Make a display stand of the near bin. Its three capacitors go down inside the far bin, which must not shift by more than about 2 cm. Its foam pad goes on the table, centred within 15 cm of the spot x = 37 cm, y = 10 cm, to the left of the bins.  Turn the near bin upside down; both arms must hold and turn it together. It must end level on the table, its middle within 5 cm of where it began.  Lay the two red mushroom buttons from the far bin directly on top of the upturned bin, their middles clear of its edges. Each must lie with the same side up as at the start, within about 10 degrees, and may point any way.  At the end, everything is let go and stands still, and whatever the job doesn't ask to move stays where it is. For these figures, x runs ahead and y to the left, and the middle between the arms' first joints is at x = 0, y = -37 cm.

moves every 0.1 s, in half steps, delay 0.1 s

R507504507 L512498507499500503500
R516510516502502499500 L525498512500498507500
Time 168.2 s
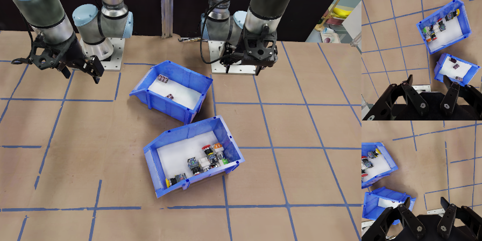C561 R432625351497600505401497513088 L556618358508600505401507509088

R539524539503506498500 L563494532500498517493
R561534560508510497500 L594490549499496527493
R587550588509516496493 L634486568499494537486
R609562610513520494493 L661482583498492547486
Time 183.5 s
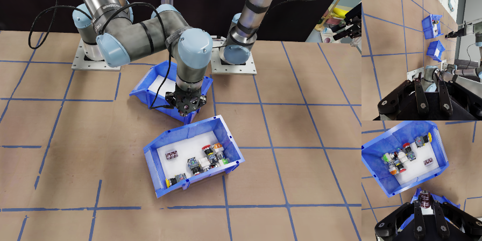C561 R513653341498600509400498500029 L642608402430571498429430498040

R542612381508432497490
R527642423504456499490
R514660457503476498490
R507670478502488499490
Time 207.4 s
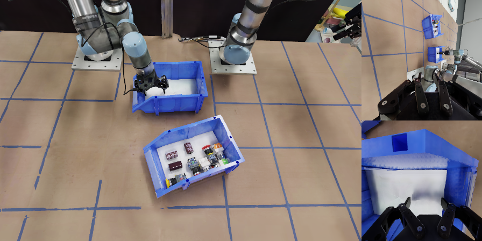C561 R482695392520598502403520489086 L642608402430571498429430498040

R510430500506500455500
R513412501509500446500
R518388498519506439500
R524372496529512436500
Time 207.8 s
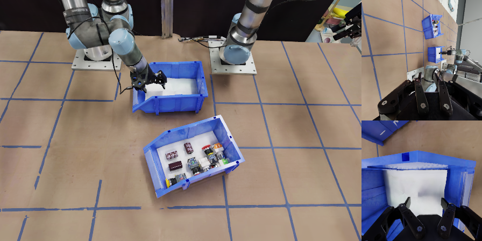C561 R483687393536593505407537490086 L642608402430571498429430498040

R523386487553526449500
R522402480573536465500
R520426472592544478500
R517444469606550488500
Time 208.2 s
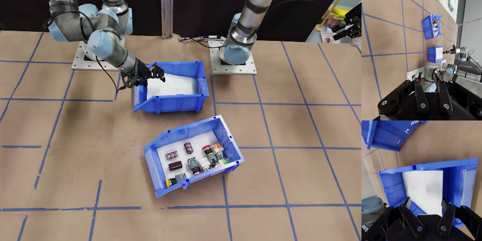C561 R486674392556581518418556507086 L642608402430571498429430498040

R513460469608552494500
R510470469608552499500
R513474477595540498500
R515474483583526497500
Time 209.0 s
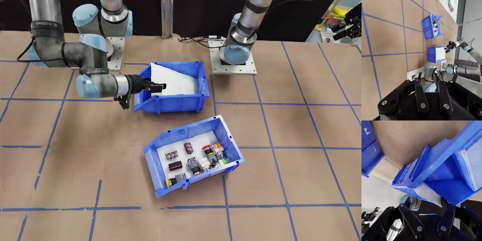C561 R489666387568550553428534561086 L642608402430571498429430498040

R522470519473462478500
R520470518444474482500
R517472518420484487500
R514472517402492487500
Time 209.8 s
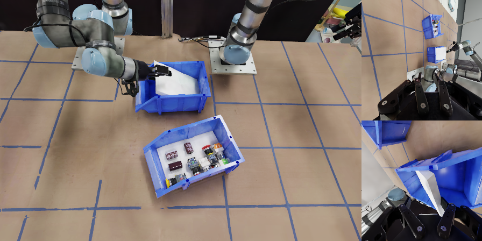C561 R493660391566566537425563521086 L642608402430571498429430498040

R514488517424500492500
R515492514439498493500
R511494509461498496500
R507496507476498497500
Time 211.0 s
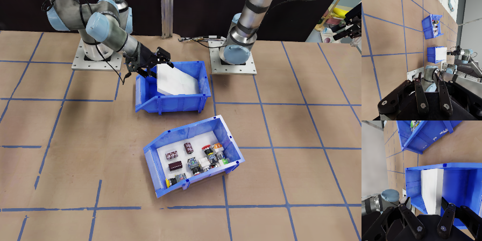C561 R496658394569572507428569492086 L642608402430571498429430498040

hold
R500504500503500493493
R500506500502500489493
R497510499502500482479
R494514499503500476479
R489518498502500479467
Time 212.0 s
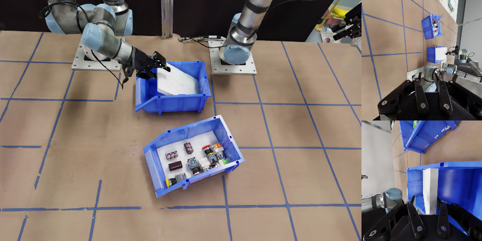C561 R494661394577564509437577493055 L642608402430571498429430498040

R478518496502500492472
R483514497501500494460
R487510499499500496468
R492506498501500497474
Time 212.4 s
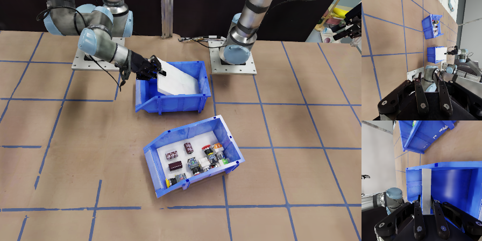C561 R492663393579561509439579493025 L642608402430571498429430498040

R494504499499500498481
R497502499500500500486
R499502498500502500486
R499500498500502500486
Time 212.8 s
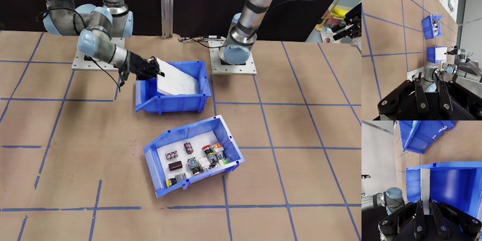C561 R491664393579560509440580493016 L642608402430571498429430498040

hold
hold
hold
hold
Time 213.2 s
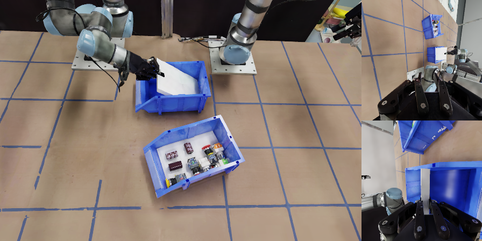C561 R491664393579560508440580494016 L642608402430571498429430498040

hold
R496488501
R488474501
R477446499
R465420495
R465378495
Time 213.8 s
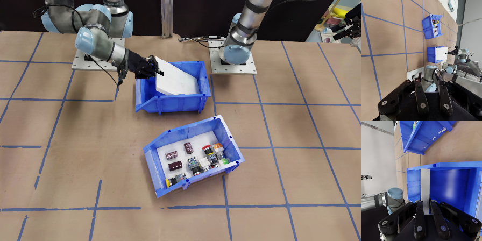C561 R489661393579560508440580494016 L642608402430571498429430498040

R469344497
R477312499
R487292502
R532306493500496500490
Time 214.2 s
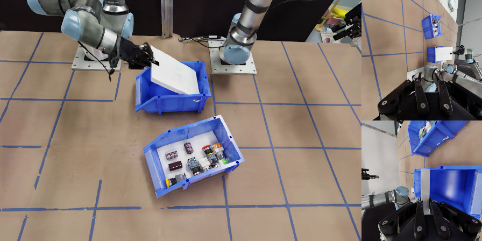C561 R486644392579560508440580494016 L642608402430571498429430498040

R575328485500492500490
R629380472501490502490
R671426463499486503490
R699462454499486503490
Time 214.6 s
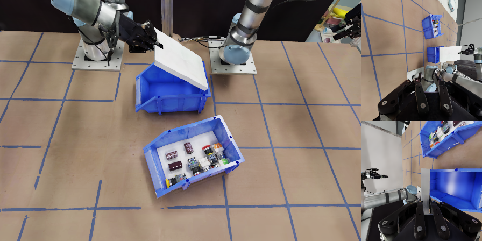C561 R493623390579561510440580492016 L642608402430571498429430498040

R716486451499484503490
R725498450499484503490
R730506449498484501490
R731508448498484501490
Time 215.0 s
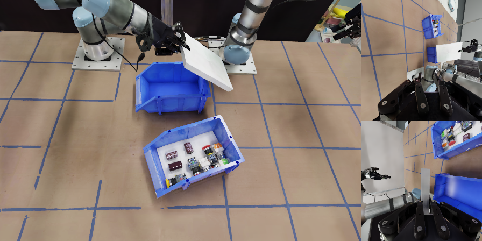C561 R517620384577562515440579488016 L642608402430571498429430498040

R731510448498484501490
R731512448499484503490
R731512448499484503490
R728514448499484503490
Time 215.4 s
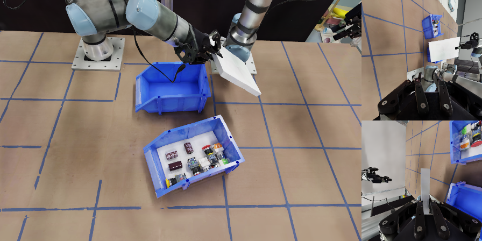C561 R544620377576562519440578484016 L642608402430571498429430498040

R728514448499484503490
R728514448499484503490
R728514448499484503490
R730514449499484503490
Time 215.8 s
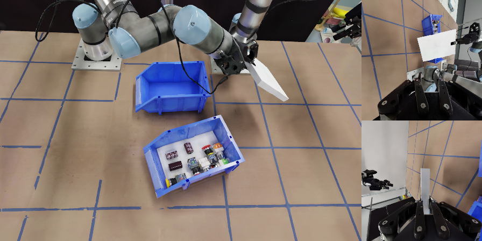C561 R572621370574563524440578480016 L642608402430571498429430498040

R728514450499484503490
R723524451499484503490
R720536453499484506490
R694574464498486508490
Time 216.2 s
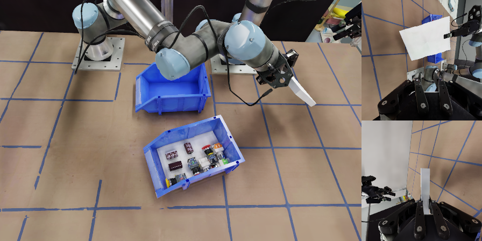C561 R599622363572564529441577476016 L642608402430571498429430498040

R667610475496488512490
R624648490495492513490
R588676501494494516490
R555678506493496515490
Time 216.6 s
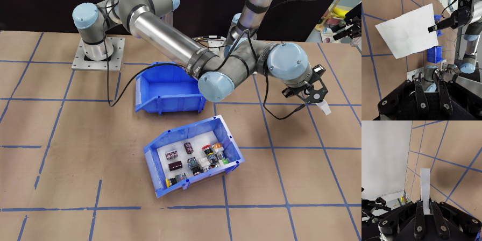C561 R620633359568567531439574472016 L642608402430571498429430498040

R536672510495498513490
R522640507495500511490
R512610507497500507490
R506580505498500504514
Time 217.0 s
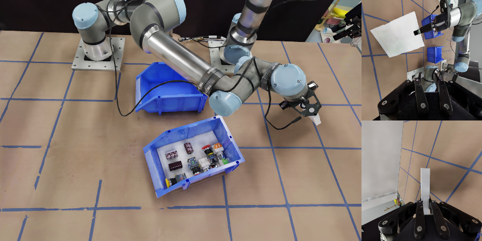C561 R625652359564571530436570470016 L642608402430571498429430498040

R502554503
R499540503498500501521
R498532501501500502521
R491538497501500502538
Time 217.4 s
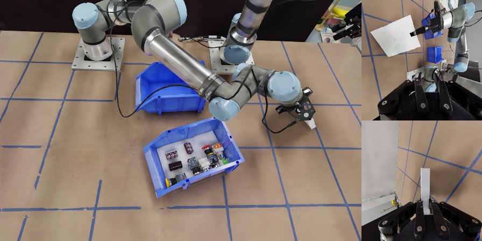C561 R626659360563572529435570469024 L642608402430571498429430498040

R484546494501498502524
R465578485499498503531
R447606476499498503527
R439626471496500505522
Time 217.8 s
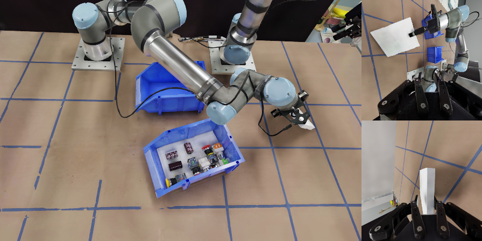C561 R624666359562572530434569469049 L642608402430571498429430498040

R434638470496500505512
R440634473496500508508
R447626476496500508500
R451606478496500508500
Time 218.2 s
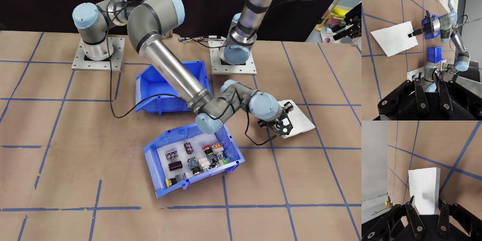C561 R617681355561574529433567469065 L642608402430571498429430498040

R451594478496500508500
R445572477497500507500
R440550473
R443498474
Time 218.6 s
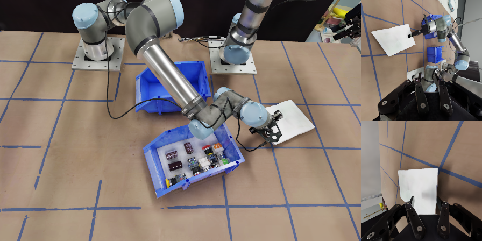C561 R611692353559576528431565468066 L642608402430571498429430498040

R449448475
R460428481
R469424487
R480444492
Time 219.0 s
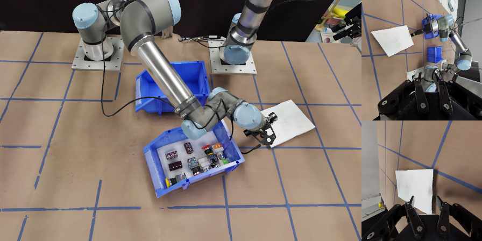C561 R604689350558577527430564468066 L642608402430571498429430498040

R489462495
R493480497
R497490499
R498494501
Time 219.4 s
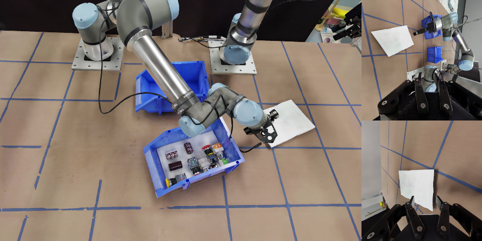C561 R603684349558577527430564468066 L642608402430571498429430498040

hold
hold
hold
hold
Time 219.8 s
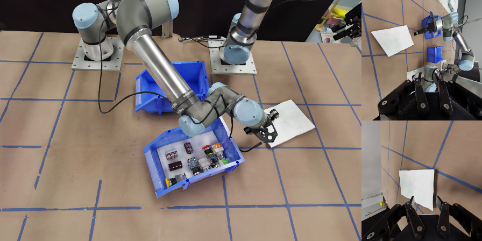C561 R603683349558577528430564467066 L642608402430571498429430498040

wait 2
R499488498
R495476496
R488438493
R480404489
R471360486
R463328484
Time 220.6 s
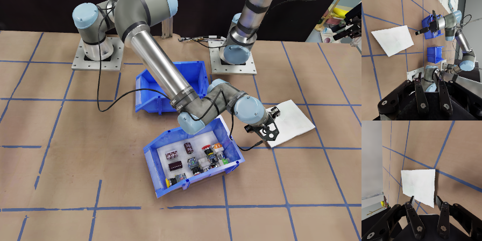C561 R601677349558577528430564467066 L642608402430571498429430498040

R430318497499502498500
R403318511499506498500
R359354538501510497500
R326392561502514499500
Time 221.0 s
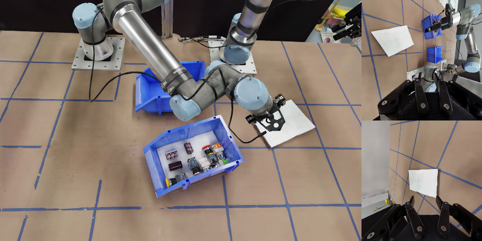C561 R594656348558577527430564468066 L642608402430571498429430498040

R298430580501516497495
R283456593501518497495
R276474601501520497493
R272484606501520497490
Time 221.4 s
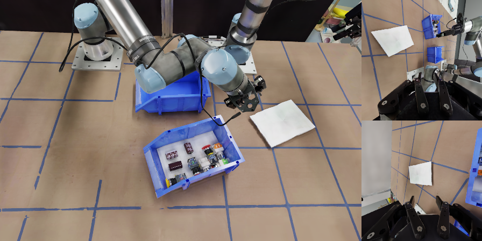C561 R571645356560576523429565472065 L642608402430571498429430498040

R270488607501520497493 L491506497505496504500
R268490608501520497500 L483512492512494507500
R268490608501520497495 L455532480529486514500
R270490607501520497500 L431550470545480520500
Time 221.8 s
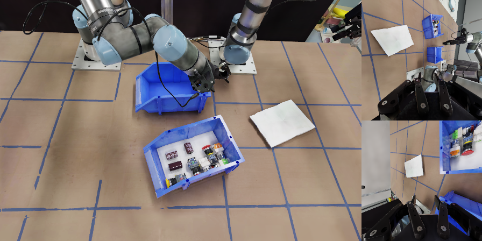C561 R543643368563575519428566479057 L642609402429570499430429496040

R271492608502522499500 L396574458568470529500
R273492607502522499500 L370592448584462534500
R273496607506524498495 L350606440598456540500
R273500604512524497500 L338614434607452543500
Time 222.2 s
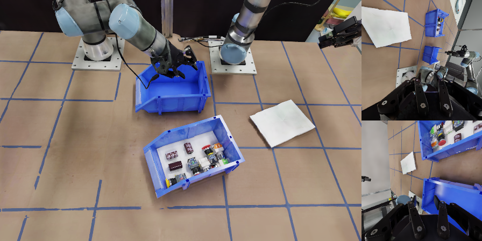C561 R515641381565575513427566485055 L631616397421561506440426471040

R281514594536532492495 L332618431611450545500
R291526585559538486495 L329620431614450546500
R319538566581542481500 L323622440609452546500
R347546549598546477500 L320624446605454544500
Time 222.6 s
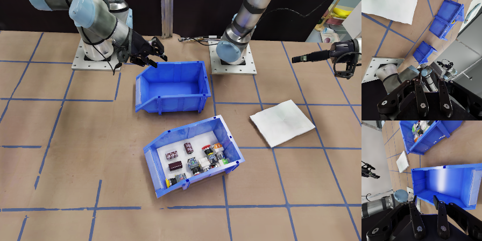C561 R488642392568572514427568503051 L611630389410541512463440429040

R372548537606548474500 L318624467595460539500
R390550527612548472500 L315622484584464534500
R413558526612548472500 L318620506571470529500
R432564528609546471500 L316618522560474524500
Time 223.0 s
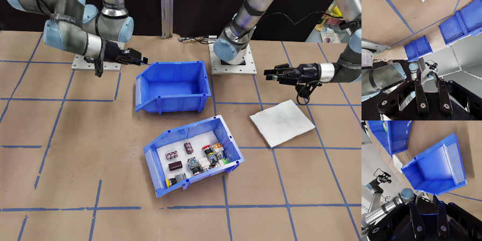C561 R471649397578556527438565545050 L590645384402521508486469406040

R454576536607544473500 L320614534551478521500
R473584543604542475500 L322612542544482518500
R487590545602542476500 L334604551533488513500
R495594549602540476500 L344596559527492511500
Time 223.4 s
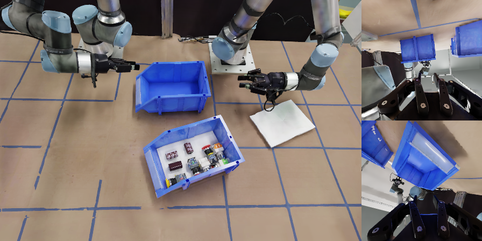C561 R464658401589533532456542580050 L568660387401511501498491400040

R510594556589536478500 L359586563516496506500
R522592565579532480500 L371576567509498503500
R530574562556522486500 L398560556
R533558555536514492500 L420546545
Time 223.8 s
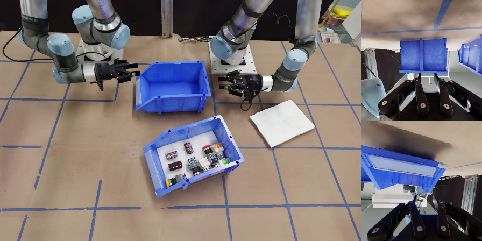C561 R465669408596513526473511595050 L551670394400507500500499400040

R526536538521508495500 L447530532
R519522524511504498500 L468518520
R511510512506502498500 L484510511
R505506507 L492504506
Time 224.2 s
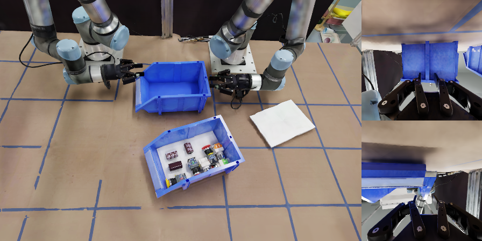C561 R468675413597508523477501597050 L543675399400507500500500400040

R502502503 L497502502
hold
hold
hold
